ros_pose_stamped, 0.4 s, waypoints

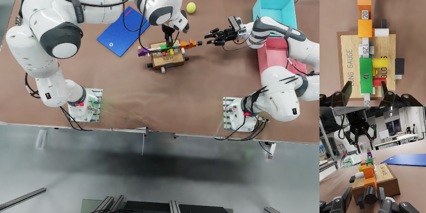R 409 -261 138, -24 97 -11, 94 20 -26, 47. L 343 -6 186, 0 0 -100, -97 -23 0, 51. Camera -246 9 1035, 22 1 -98, 6 -100 0
right_pose: {position: {x: 0.4091, y: -0.2614, z: 0.1380}, orientation: {x: -0.532, y: -0.519, z: -0.338, w: 0.577}}
right_gripper: {position: 0.0469}
left_pose: {position: {x: 0.3431, y: -0.0060, z: 0.1864}, orientation: {x: -0.785, y: 0.619, z: 0.001, w: 0.002}}
left_gripper: {position: 0.0512}

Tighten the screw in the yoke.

right_pose: {position: {x: 0.4106, y: -0.2606, z: 0.1191}, orientation: {x: -0.519, y: -0.490, z: -0.336, w: 0.614}}
right_gripper: {position: 0.0463}
left_pose: {position: {x: 0.3478, y: -0.0080, z: 0.1821}, orientation: {x: -0.788, y: 0.615, z: 0.003, w: 0.004}}
left_gripper: {position: 0.0521}
